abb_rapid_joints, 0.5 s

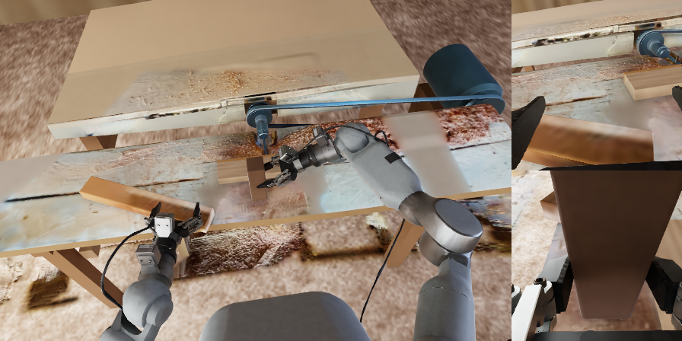R joints 13 60 -47 47 53 -1 -73, 631 -14 87, 1 90 -44, 100 -1 0, 55. L joints 65 -48 -21 -132 -51 32 -28, 541 210 149, 96 -14 -24, -15 -99 1, 100. Camera -2 5 937, 62 -1 -79, -11 -99 -7
T_ROB_R: MoveAbsJ [12.8,59.5,-47.3,46.9,53.2,-1.3,-73.2], vmax, fine, tool0;
T_ROB_R: g_MoveTo 55.0;
T_ROB_L: MoveAbsJ [64.8,-48.2,-21.2,-132.0,-50.7,32.0,-28.1], vmax, fine, tool0;
T_ROB_L: g_MoveTo 100.4;

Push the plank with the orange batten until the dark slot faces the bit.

T_ROB_R: MoveAbsJ [13.4,58.7,-50.6,48.0,55.9,-0.3,-72.1], vmax, fine, tool0;
T_ROB_R: g_MoveTo 13.7;
